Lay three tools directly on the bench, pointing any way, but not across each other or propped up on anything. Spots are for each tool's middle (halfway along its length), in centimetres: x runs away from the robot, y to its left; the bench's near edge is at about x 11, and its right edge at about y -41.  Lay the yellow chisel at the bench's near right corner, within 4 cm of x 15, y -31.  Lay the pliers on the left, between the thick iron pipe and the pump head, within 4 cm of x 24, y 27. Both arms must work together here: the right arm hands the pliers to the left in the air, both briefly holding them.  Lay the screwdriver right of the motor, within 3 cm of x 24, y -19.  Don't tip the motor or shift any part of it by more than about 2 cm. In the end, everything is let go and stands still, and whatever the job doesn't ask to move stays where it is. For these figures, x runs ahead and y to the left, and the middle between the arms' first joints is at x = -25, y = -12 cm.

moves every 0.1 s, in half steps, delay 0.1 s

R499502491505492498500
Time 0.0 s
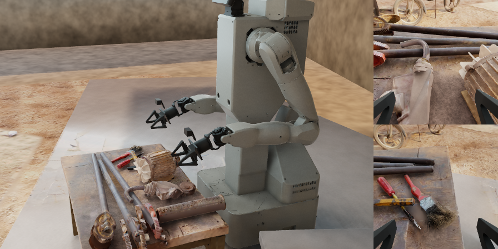C520 R449688763414539466465504594089e599674814 L487686652412537469467500594089e634675712

R497504480508486496500 L501494498
R492504469515476495500 L501494498
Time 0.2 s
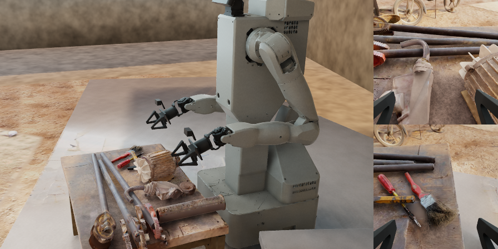C520 R449689763416541465462503593089e598674816 L487686652412537469467500594089e634675712

R487500459517468495500
R484500458519464494500
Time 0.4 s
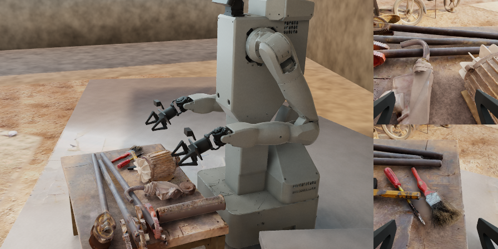C520 R449690759421545459454500589089e593675820 L487686652412537469467500594089e634675712

R482502463521466495500
R484502462521466495500
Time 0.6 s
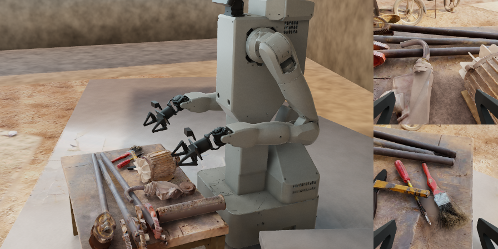C520 R448691755428550453443495582089e585676827 L487686652412537469467500594089e634675712

R485500460521466495500
R484502462521466495500
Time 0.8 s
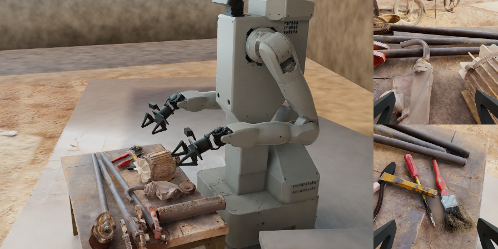C520 R448692751435556448433492574089e576677833 L487686652412537469467500594089e634675712

R480500463521466495500
R480502463521466495500
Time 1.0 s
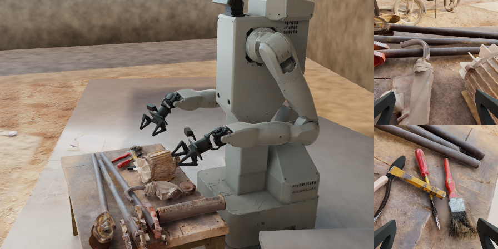C520 R447693747444561445424489565089e565676838 L487686652412537469467500594089e634675712

R479502465520468497500
R477504464520468497500
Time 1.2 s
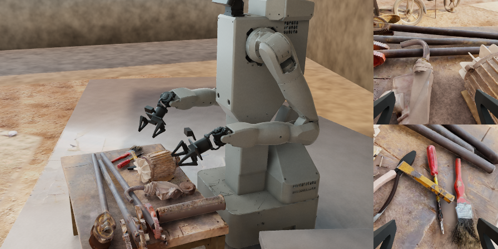C520 R447694744451566443418488557089e557675842 L487686652412537469467500594089e634675712

R479506465521466495500
R477506464521466495492e368464522
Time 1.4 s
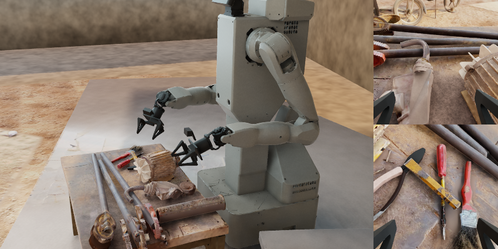C520 R446695739461572442411487543089e543673846 L487686652412537469467500594089e634675712

R473506464523466496492e367460513
R474508461523464496489e368458500
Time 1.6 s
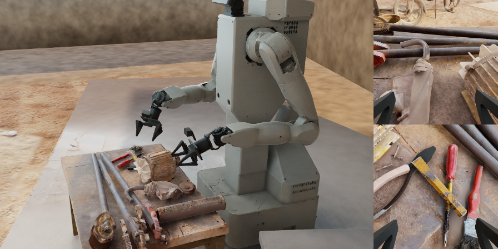C520 R445697735469576443406486533083e533670847 L487686652412537469467500594089e634675712

R475512457524462494494e366454489
R476518455526458493488e363452477
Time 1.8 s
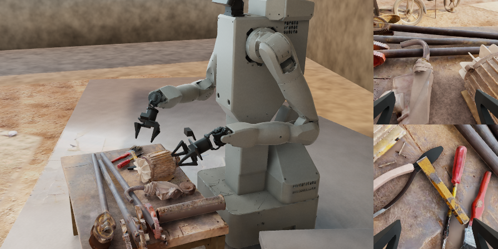C520 R445698732476580445403487523076e524667847 L487686652412537469467500594089e634675712

R472520454528456493492e361450466
R470524448528452493485e361448451
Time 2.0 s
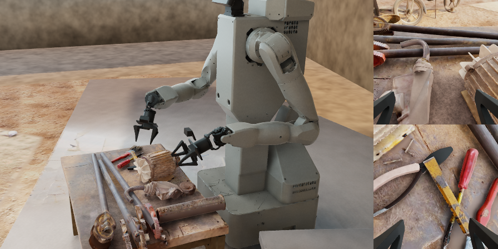C520 R445700729483584448401489513068e516665846 L487686652412537469467500594089e634675712

R470526448529450491490e366448442
R471520457524460494494e392458447
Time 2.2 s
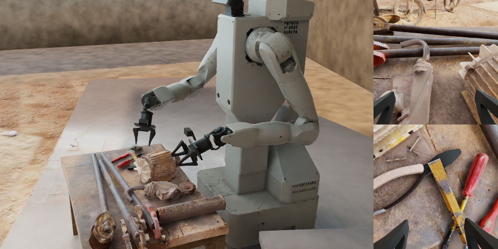C520 R444702726490587451401490502058e508662843 L487686652412537469467500594089e634675712

R472518462523464496490e403462445
R473514464520468497490e416466443
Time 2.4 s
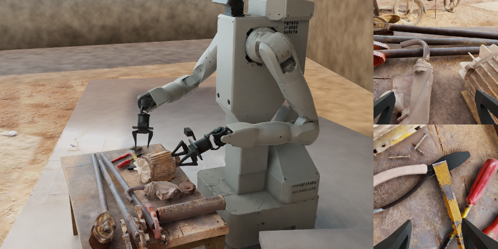C520 R443705724497590456401493492053e501659840 L487686652412537469467500594089e634675712

R477508464514472497494e435474446
R480504467510480497500e453484455
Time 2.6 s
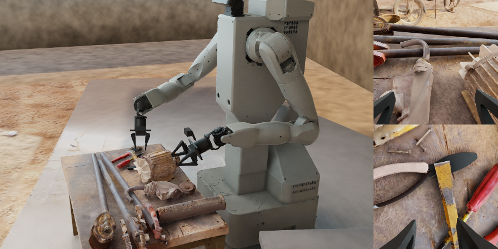C520 R442707722503592462402496482044e495657836 L487686652412537469467500594089e634675712

R485498477504490500500
R494500483502492501494
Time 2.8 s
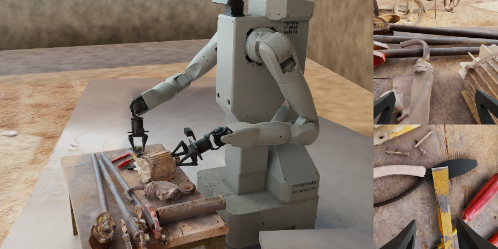C520 R439707719506593465403497477044e491655832 L487686652412537469467500594089e634675712

R502506484504488500494
R502510484505488498500
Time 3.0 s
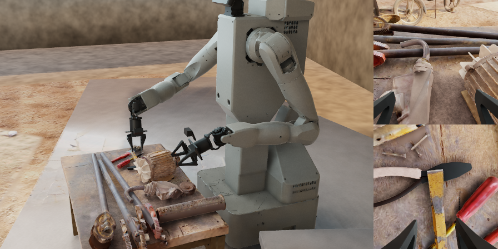C520 R438706718506594465403497475042e489654831 L487686652412537469467500594089e634675712

R501508479505488498500
R492496482502492501500
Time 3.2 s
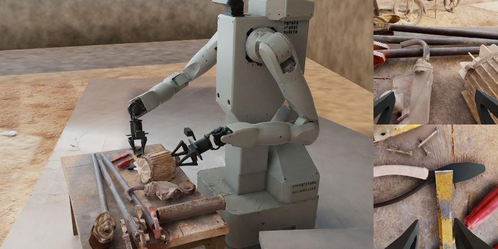C520 R440710718510595469405500470038e488654829 L487686652412537469467500594089e634675712

R492492488
R500496494
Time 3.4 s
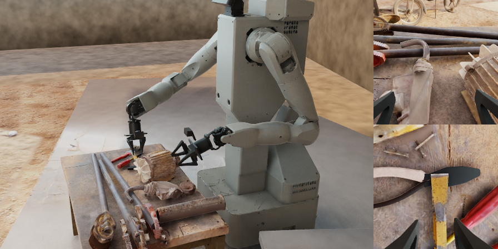C520 R439709716510595470405500468038e486653827 L487686652412537469467500594089e634675712

R503502497
R505504498
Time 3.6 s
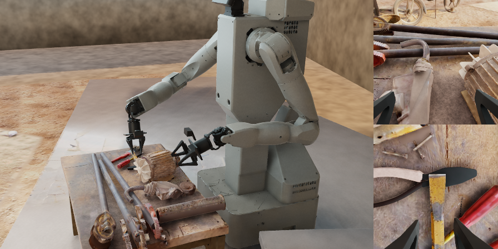C520 R439708716510595470405500468038e486653827 L487686652412537469467500594089e634675712

R505504498
R503502497
hold
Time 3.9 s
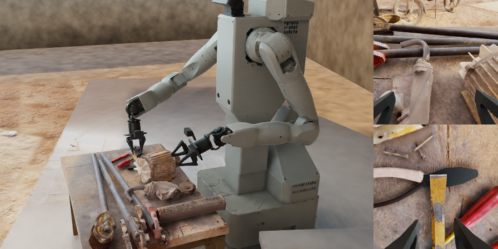C520 R439708716510595470405500468038e486653827 L487686652412537469467500594089e634675712

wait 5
R500514496
R499528491
R500532489
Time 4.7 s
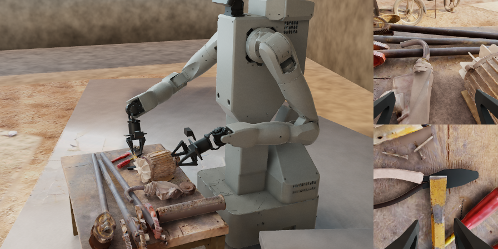C520 R439710715510595470405500468038e486654826 L487686652412537469467500594089e634675712

R502522490
R503520497
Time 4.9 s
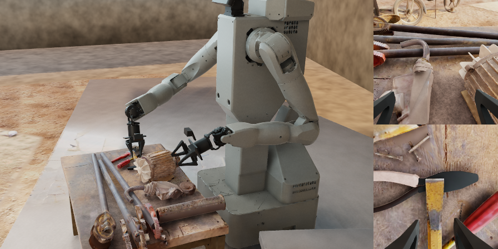C520 R438712714510595470405499467038e486654825 L487686652412537469467500594089e634675712

R502518501
R501520503
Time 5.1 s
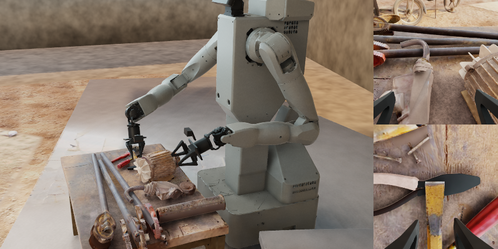C520 R438714714510595470405499467038e487655824 L487686652412537469467500594089e634675712

R502516501
R504516501
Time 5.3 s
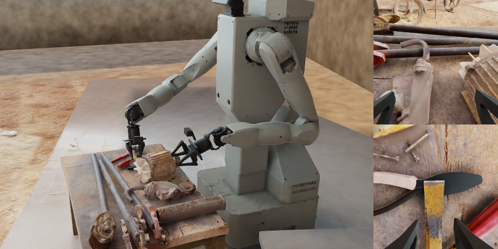C520 R438715714510595470405499467038e487655824 L487686652412537469467500594089e634675712

R502516501
R501512503e512512496
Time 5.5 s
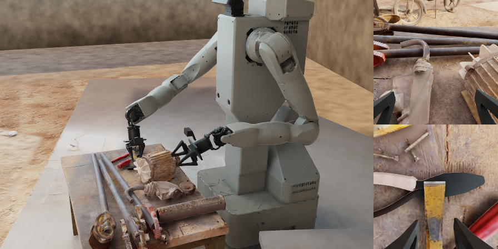C520 R438716714510595470405499467038e487656824 L487686652412537469467500594089e634675712

R502506501499500497462e510510495
R505502498499500497462
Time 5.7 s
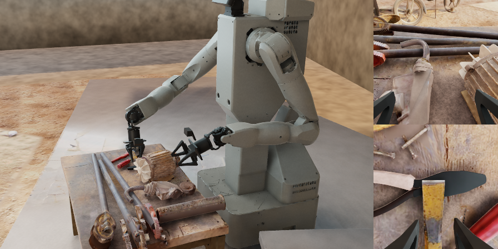C520 R438717714509595470406499467031e488656823 L487686652412537469467500594089e634675712

R502500501500500500477
R500500500500502500478
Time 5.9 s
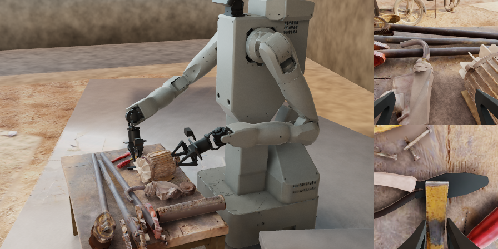C520 R438718714510595470406499467022e489657823 L487686652412537469467500594089e634675712

R500498500500502500478
R501502503500500500478
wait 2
R502484501
R502466501
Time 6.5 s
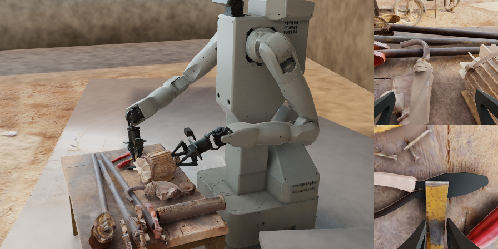C520 R438718714510595470405500467022e489657823 L487686652412537469467500594089e634675712

R508442512500496500490
R514428526
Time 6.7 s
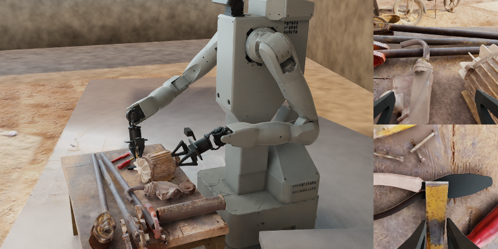C520 R441716714512595470406501467022e489657824 L487686652412537469467500594089e634675712

R519444546499494502490
R523468558499492504490
